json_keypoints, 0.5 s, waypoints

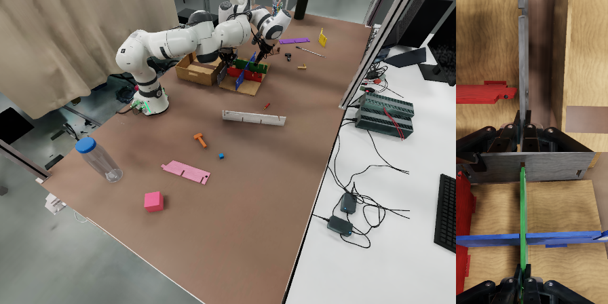R 378 69 73, -41 -4 -91, -9 100 0, 7. L 207 -24 67, 0 0 -100, -99 -11 0, 7. Camera 852 -1152 858, -30 50 -81, 88 48 -2
{"right": {"points": [426.3, 73.4, 182.5, 378.8, 55.6, 73.0, 376.3, 82.2, 73.0]}, "left": {"points": [207.6, -23.8, 187.4, 194.1, -25.0, 67.4, 220.7, -22.1, 67.4]}}

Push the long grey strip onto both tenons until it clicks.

{"right": {"points": [425.5, 72.8, 183.2, 378.3, 57.8, 73.4, 376.3, 78.0, 73.4]}, "left": {"points": [210.0, -22.7, 185.9, 201.1, -24.2, 65.8, 221.0, -22.4, 66.0]}}
